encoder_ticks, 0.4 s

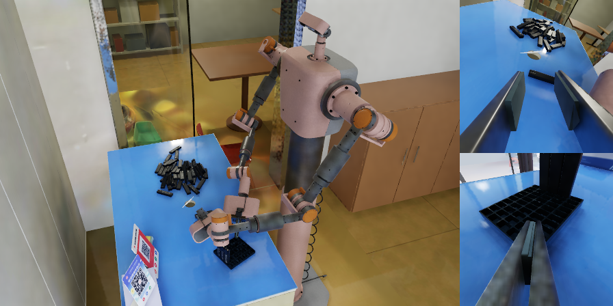R joints 132 -108 -155 -43 48 13 -17, 444 264 26, 46 80 -40, 87 -50 0, 0. L joints -122 -88 92 -64 -66 93 64, 562 191 100, -3 -90 -44, -93 -13 33, 29. Camera 825 1243 1141, -28 -78 -56, -94 34 0
3551,816,282,1563,2590,2199,1850,0,665,1041,3091,1325,1296,3109,2780,29

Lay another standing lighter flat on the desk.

3551,818,283,1563,2589,2204,1850,0,752,1063,2835,1209,1294,3196,2938,30
